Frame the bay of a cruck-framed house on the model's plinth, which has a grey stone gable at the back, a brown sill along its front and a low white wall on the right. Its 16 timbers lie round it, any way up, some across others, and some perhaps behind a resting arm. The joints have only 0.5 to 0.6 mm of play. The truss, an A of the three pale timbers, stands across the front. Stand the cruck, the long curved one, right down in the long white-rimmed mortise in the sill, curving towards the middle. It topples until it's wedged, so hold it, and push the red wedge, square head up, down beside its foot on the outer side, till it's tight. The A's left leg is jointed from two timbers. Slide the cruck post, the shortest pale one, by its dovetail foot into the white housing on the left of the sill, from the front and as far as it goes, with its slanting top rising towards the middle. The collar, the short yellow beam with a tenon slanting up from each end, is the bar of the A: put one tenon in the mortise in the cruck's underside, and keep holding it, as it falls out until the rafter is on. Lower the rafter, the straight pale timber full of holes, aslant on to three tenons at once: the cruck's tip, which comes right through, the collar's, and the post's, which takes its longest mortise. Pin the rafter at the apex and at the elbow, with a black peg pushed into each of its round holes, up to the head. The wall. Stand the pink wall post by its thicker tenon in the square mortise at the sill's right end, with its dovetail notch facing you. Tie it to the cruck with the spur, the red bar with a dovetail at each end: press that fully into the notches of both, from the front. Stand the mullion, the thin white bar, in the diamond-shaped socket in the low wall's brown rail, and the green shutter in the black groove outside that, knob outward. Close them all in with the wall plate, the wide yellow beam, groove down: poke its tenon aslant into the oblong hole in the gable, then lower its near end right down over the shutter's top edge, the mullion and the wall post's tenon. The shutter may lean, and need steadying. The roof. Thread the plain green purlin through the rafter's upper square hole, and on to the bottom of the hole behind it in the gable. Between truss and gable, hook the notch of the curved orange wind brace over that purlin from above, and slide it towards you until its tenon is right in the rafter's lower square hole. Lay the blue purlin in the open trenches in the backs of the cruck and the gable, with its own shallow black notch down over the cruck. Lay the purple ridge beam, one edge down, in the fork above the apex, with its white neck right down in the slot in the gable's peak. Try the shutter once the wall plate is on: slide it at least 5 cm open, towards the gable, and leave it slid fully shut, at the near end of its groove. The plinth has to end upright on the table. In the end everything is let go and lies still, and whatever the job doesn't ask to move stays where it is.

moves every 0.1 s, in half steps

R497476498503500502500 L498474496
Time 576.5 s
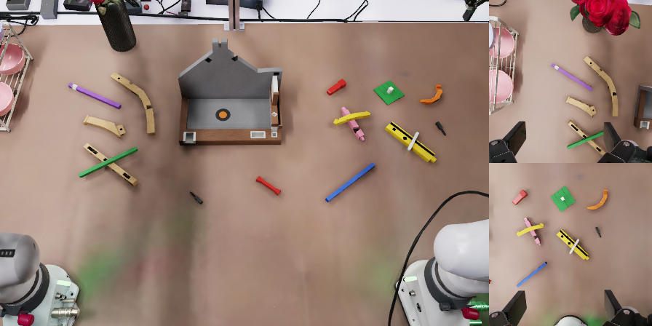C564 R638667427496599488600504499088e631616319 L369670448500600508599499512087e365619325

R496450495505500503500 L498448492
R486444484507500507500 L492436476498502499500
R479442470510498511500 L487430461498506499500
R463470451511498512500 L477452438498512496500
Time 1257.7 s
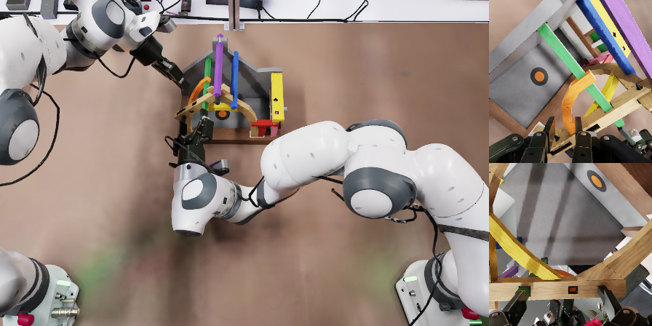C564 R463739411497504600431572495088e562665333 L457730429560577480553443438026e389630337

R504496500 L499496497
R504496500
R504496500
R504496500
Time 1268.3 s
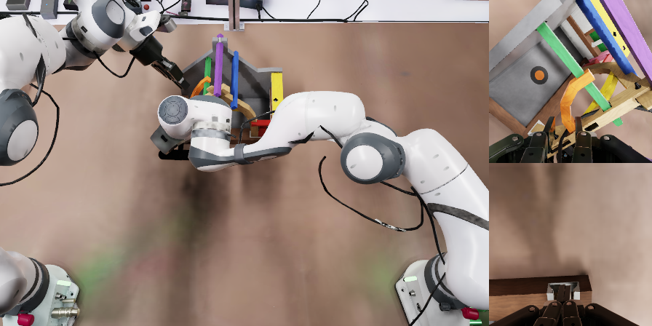C564 R454775411496594533400496500001e568685352 L457730429559578480554443438026e389629336

R504500505
R504498505
R504498505
R504498505
R504498505
R504498505
R504498505
R503498495
R504498486
R504498467
R503500450
R504498427507500497500
R505494406509500496500
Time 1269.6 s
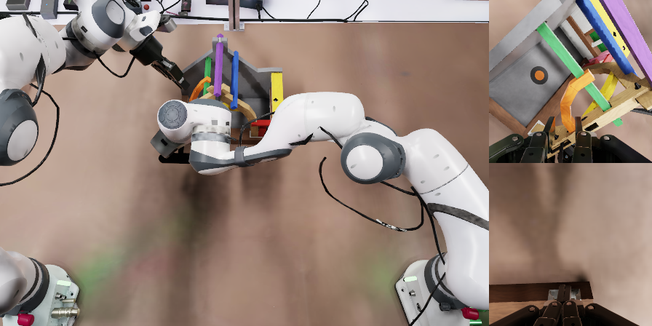C564 R454777408497594534400497499001e568684351 L457730429559578480554443438026e389629336

R514486391523500493500
R526478384535498489500
R556470396545498488500
R584466411548498488500
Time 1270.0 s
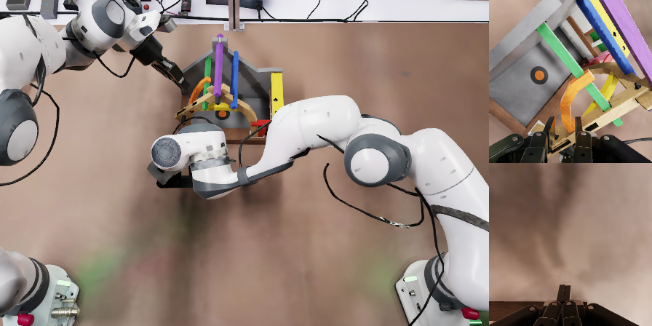C564 R455776396500588548400502496001e567676349 L457730429559578480554443438026e389629336

R587466437539500491500
R603462456535500494500
R612460471533500497500
R621460472533500497500
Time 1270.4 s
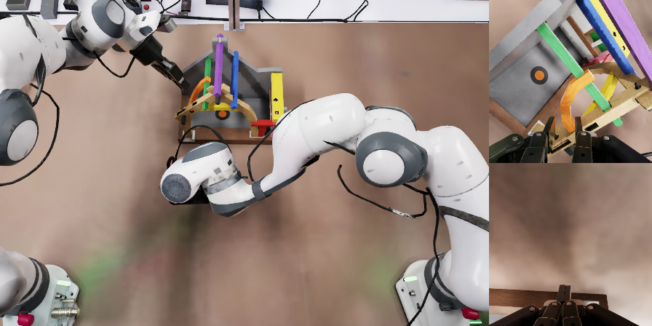C564 R465773392502578563400506496001e570665346 L457730429559578480554443438026e389629336

R605466472524500499500
R610466472523500500500
R612464476522500502500
R620462478524500503500
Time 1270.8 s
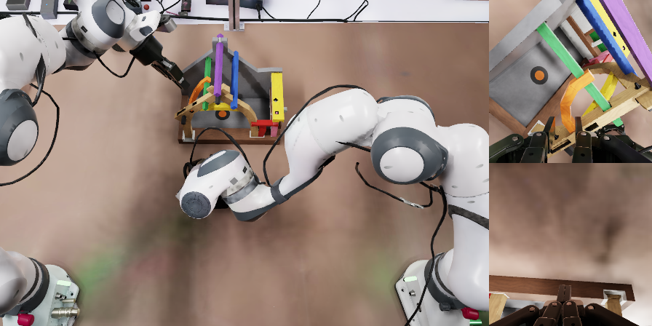C564 R477770392503570571400508496001e574655344 L457730429559578480554443438026e389629336

R604468478519500503500e542414463
R606466482519500503500e543414458
R608464483520500506500
R613462486522500507500
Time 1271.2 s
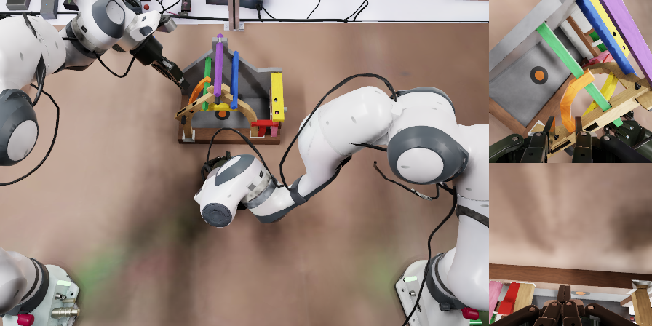C564 R489766393504563577400509498001e579647341 L457730429559578480554443438026e389629336

R597466481519498507500
R600466487518498509500
R603464494518500509500
R613464500520500510500
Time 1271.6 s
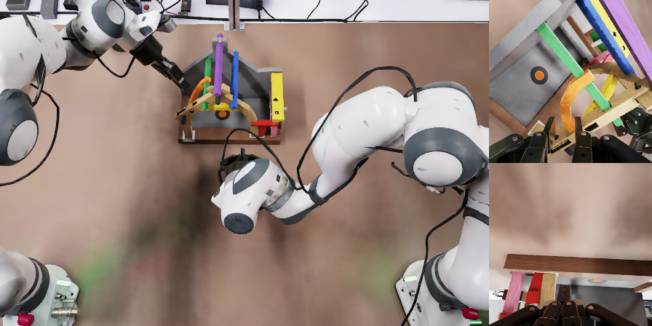C564 R500763394502556583400507498001e583641338 L457730429559578480554443438026e389629336

R596470497516500508500
R593470509517500511500
R584470517518502513500
R576474522516502512500
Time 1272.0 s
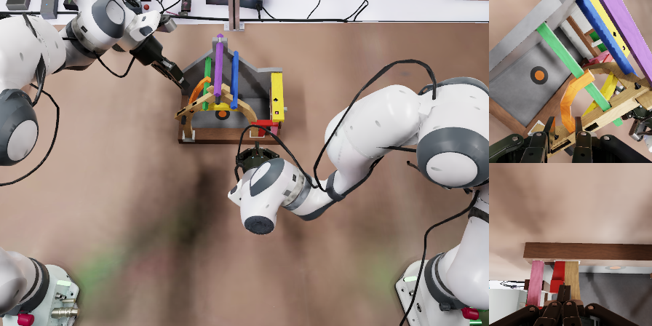C564 R510760399501549587400504499001e587636336 L457730429559578480554443438026e389629336

R563478523513502513500
R548482521509502513500
R537484516507500511500
R530488509505500510500
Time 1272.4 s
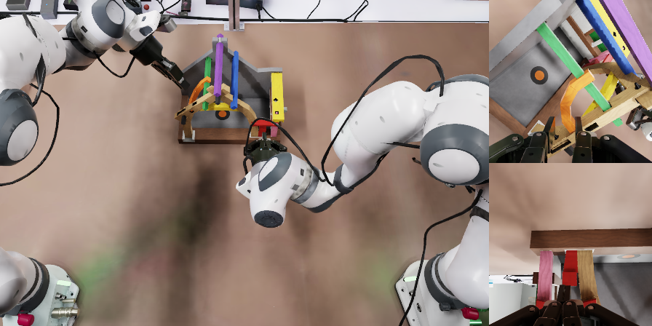C564 R515759406501544590400501501001e589636337 L457730429559578480554443438026e389629336

R527490503504500509500
R523492493502500508500
R519494493502500508500
R518494495502500508500
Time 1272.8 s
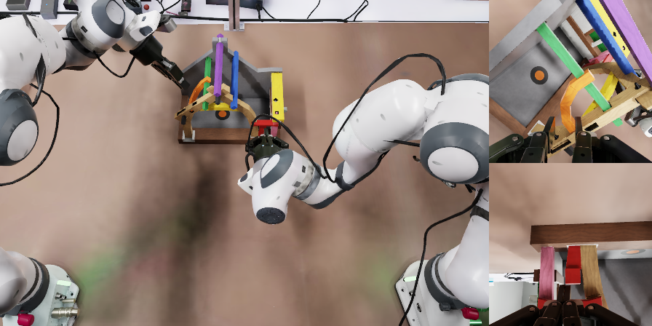C564 R516758409501543590400500501001e589636338 L457730429559578480554443438026e389629336

R515494498500500507500
R516496501500500507500
R514496497500498507500
R510496492499498509500
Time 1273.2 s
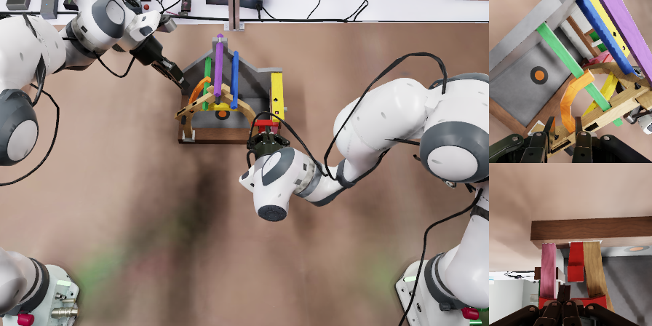C564 R517758411501542591400500501001e590636338 L457730429559578480554443438026e389629336

R509498486497498508500
R509500482497498508500
R509500482497498508500
R509500482497498508500
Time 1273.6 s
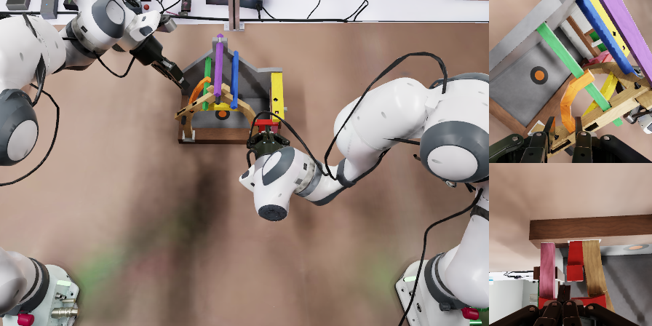C564 R517758411500541591400498501001e590636338 L457730429559578480554443438026e389629336

R509500482497498505500
R511498486
R511494490
R508492495
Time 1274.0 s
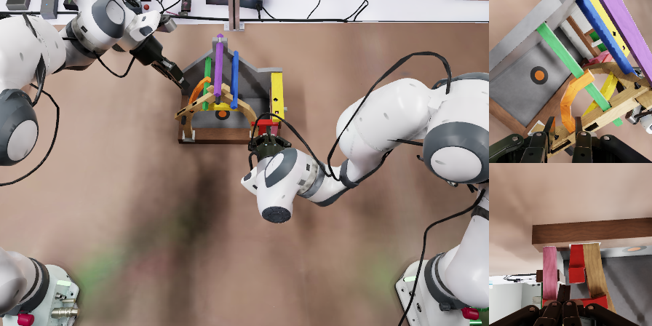C564 R518758409499543590400496500001e591635337 L457730429559578480554443438026e389629336

R504494498
hold
hold
R497504501
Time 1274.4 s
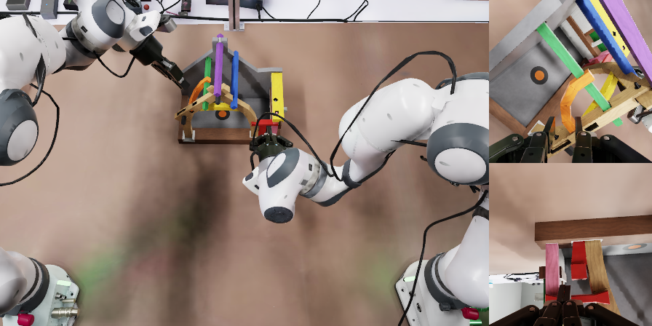C564 R519757409499542591400496500001e591634336 L457730429559578480554443438026e389629336

R497504501
R497504501
R497504501
R497504501
R497504501
R497504501
R498504503
R497504505
R496504510
R497506512
R496506514
R495506516
R495506516
R492506516
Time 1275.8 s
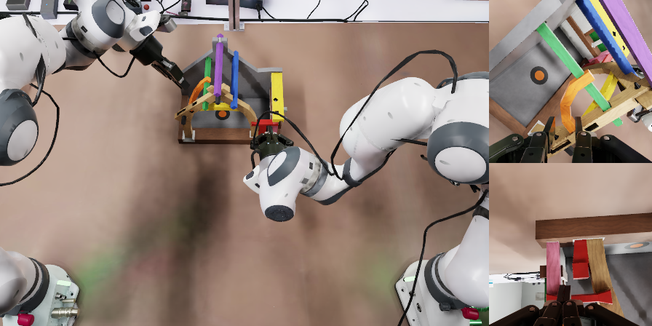C564 R519757410499542591400496500001e592634337 L457730429559578480554443438026e389629336

R491508514
R493508512
R492508509
R492508509
R492508509
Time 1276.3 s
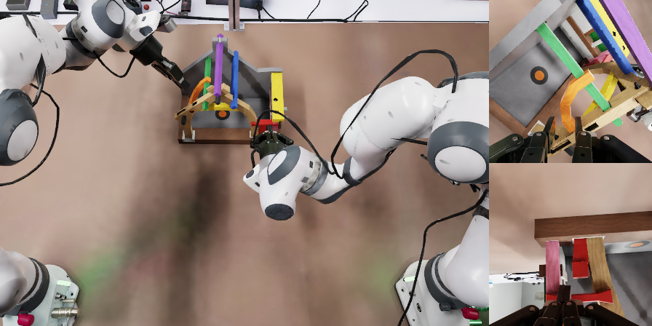C564 R519757411499542591400496500001e592634337 L457730429559578480554443438026e389629336

R493508507
R494508506
R495508504
R498504503
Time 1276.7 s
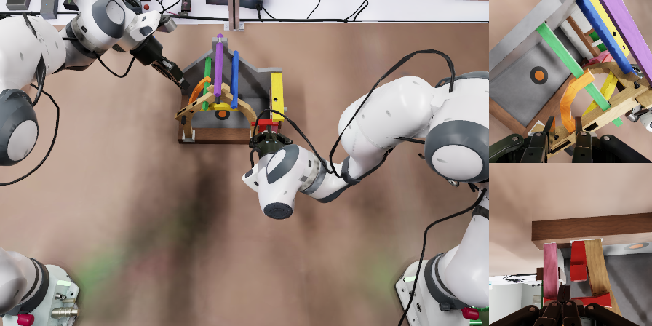C564 R518758411499543590400496500001e591634338 L457730429559578480554443438026e389629336

hold
hold
R501496503
R502494501
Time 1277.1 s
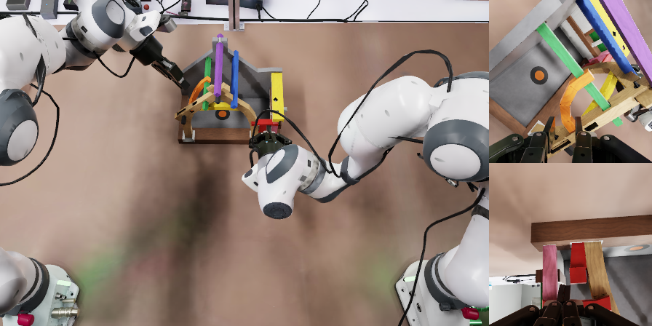C564 R518758412499543590400496500001e591635338 L457730429559578480554443438026e389629336

R500494500
R500494500
R500494500
R500494500
R500494500
R501494491 L482478503506502494500
R500494481 L462454507514504490500
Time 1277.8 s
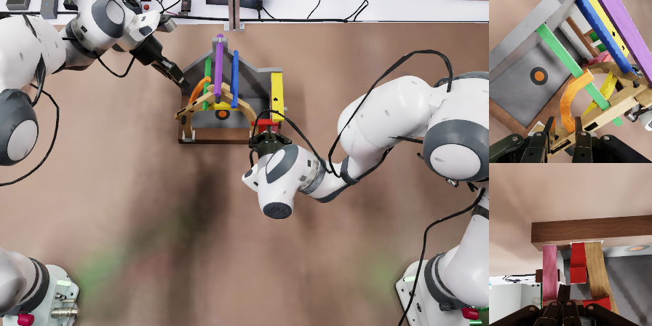C564 R518758412499543590400497500001e591635338 L457729429560577480553443437026e388629336

R500494469 L442436499519504488514
R501494461 L427420485525504487514
R504494453 L424416464525506487513
R510496443 L422424439525506490500
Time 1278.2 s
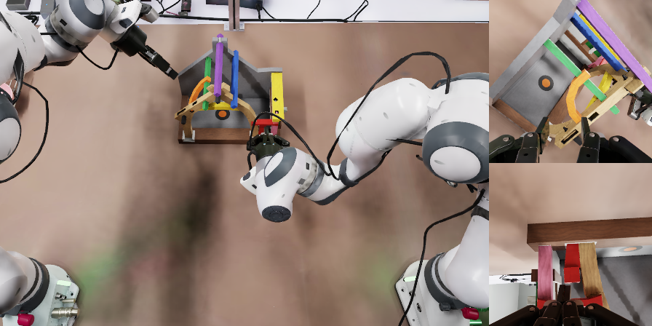C564 R516758409497542591400497498001e590635337 L449720432564576487547448429039e383625332

R515498434 L422434425526506493500
R521498428500506500500 L421442415525506494500
R525496438499508502500 L433460422520504498500
R529488435499508502500 L431464419521506501500
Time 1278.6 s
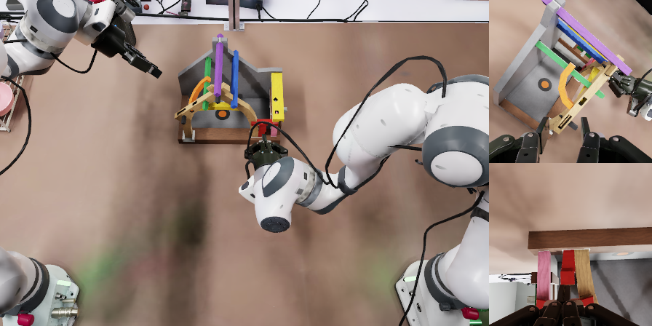C564 R514759403497542591400498497001e589635336 L440711426568573494543454422039e374618320

R533480433500508504500 L427468414522506502500
R535472425500508504500 L421466408524508503500
R534470434500508504500 L431474419520506506500
R540454440496508510500 L430474411525508506500
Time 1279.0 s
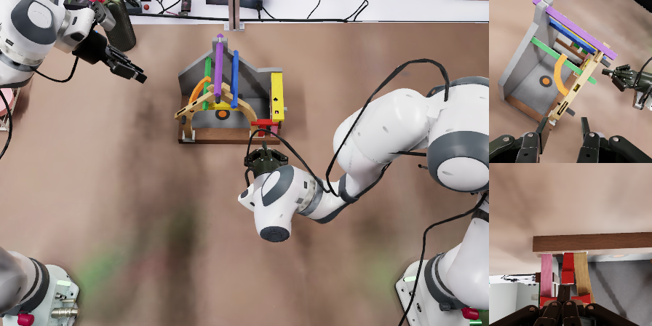C564 R514757396497543590400498497001e590633333 L432706419568573500541462417039e365615309

R544440445491508514500 L430476409528510508500
R547432447489508517500 L428476405532510509500
R553416453484508521540 L442486412532510509500
R561406460480508525540 L457496421531510510500
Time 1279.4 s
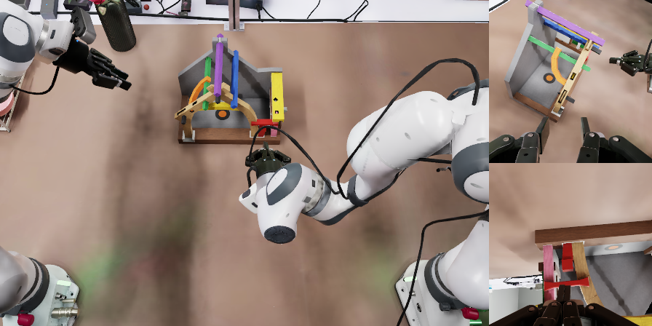C564 R515749392495547588400491499008e596626325 L424703411567573508538475411039e357614296

R565398465477508526539 L470508431532510513500
R569394473477508526526 L490526449531510515500
R569392477478508524513 L503540464530510516500
R568394479479506522500 L514550474530508516500
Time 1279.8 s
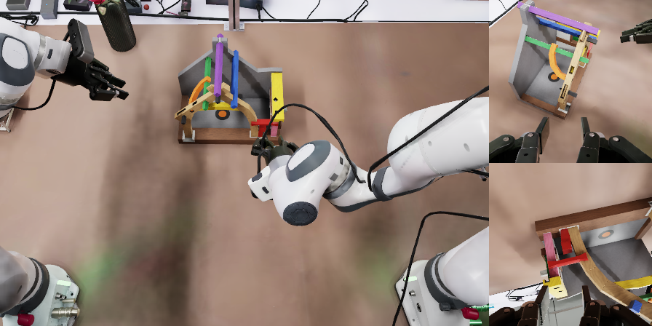C564 R519734391489557582402478502041e609617312 L424706407564575516535490407039e353615289

R558424480486506515500 L514538478522506514500
R558428482485506516500 L513522480515504507500
R556430483482506517500 L507506481508504503500
R553422486478506519500 L502498485
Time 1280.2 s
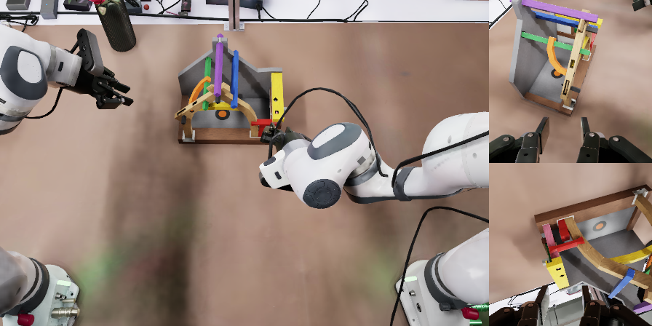C564 R523722390484562577405470505041e618614299 L425710406561577519534497406039e353615289

R549436490483506515500 L501496484
R549430490484506518500 L501496484
R548430488481506519500 L501496484
R548420488479506522500 L502496485
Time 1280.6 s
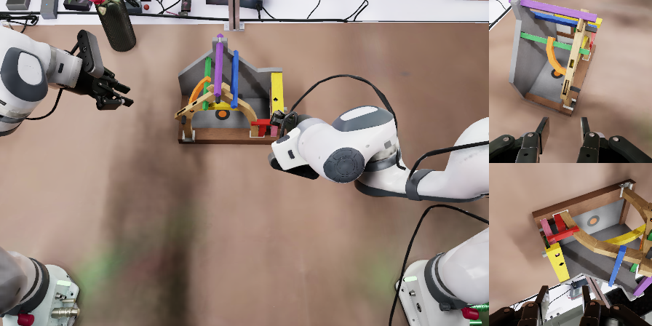C564 R526711393480568571408463509041e626614291 L425710405561577520533498406039e353615288

R540438485484506518500 L500494488
R537436483483504520500 L500496493
R535436482479504522500 L497498498
R535430486475504525500
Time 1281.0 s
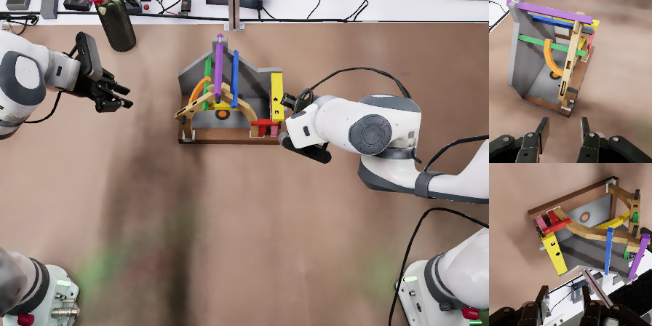C564 R530699395475571566411456514041e634615287 L425710403561576521533499406039e351615286

R533428492476504527500 L498502503
R528436494476504527500 L498502503
R521456489480504521500 L498502503
R510476495483502515500 L500502504
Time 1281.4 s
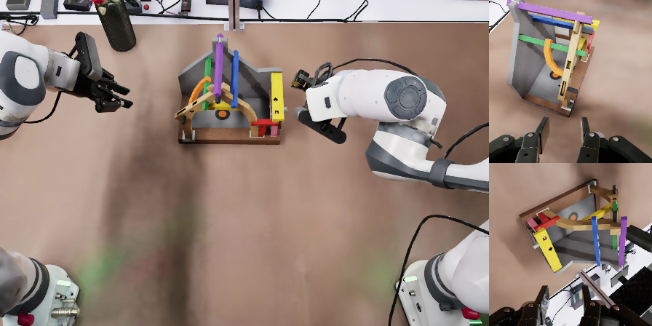C564 R533689397466573560417447519041e643615287 L425710403561576521533499406039e351615286

R502490501484502511500 L500502504
R495504504487502506500 L500502504
R492514505490502505500
R488522504492502502500
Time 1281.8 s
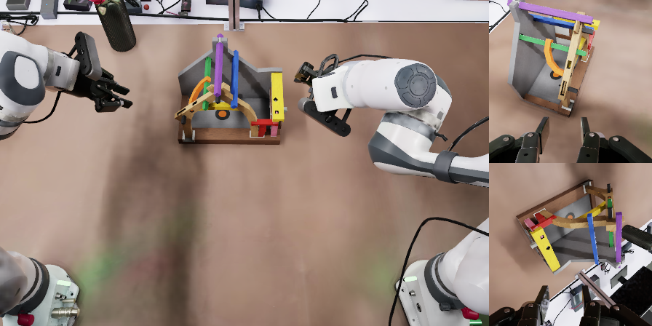C564 R534687399465573558419445520041e644616289 L425710404561576521533499406039e351615286

R483528504492502502500
R480528506492502502500
R478528509493502503500
R480526513493502503500
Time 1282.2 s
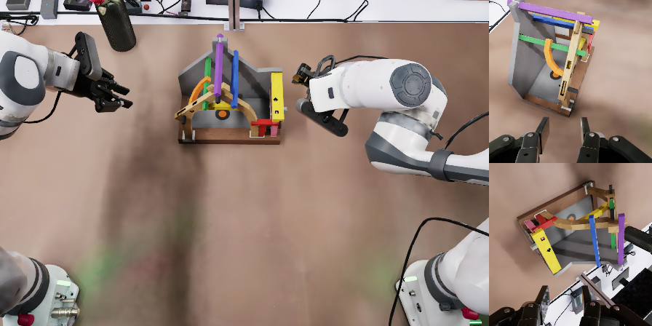C564 R533689400465574557419445520041e643615290 L425710403561576521533499406039e351615286

R484524511493502503500
R487518509493504503500
R490514505493504503500
R490512501495502504500
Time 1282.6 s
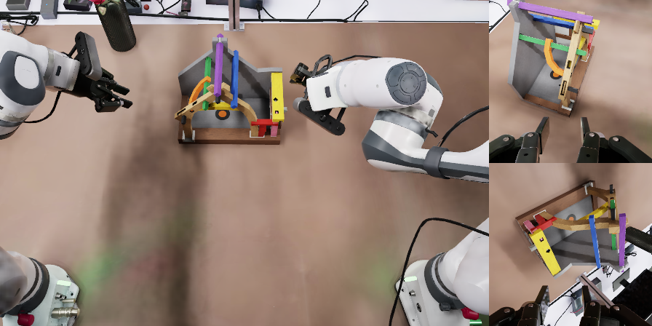C564 R532690401465574557419446521041e641615292 L425710404561576521533499406039e351615286

R491512499495502504500
R493512500495502504500
R494512499493504503500
R496510500
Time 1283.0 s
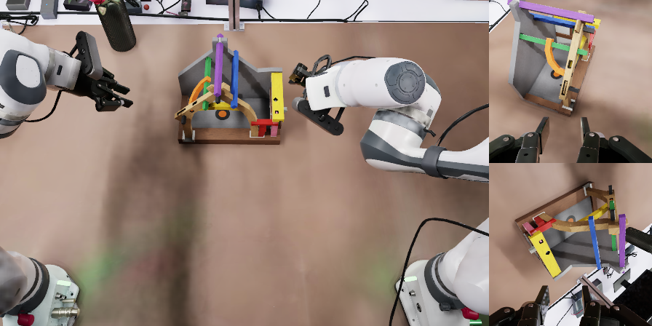C564 R532692401464575556419445522041e640615292 L425710404561577521533499406039e352615287

R496504500
hold
R497498498
R499498497
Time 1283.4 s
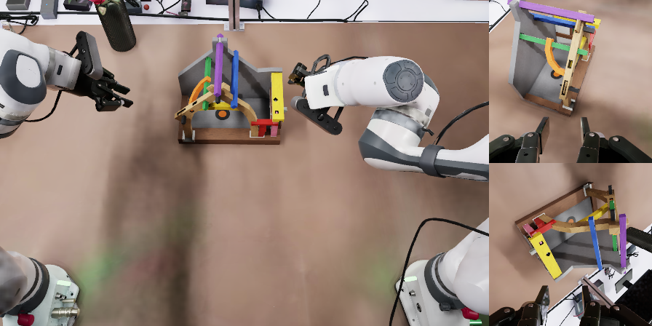C564 R531692402464575555420445523041e640614293 L425710404561577521533499406039e352615287

R499498497
hold
hold
hold
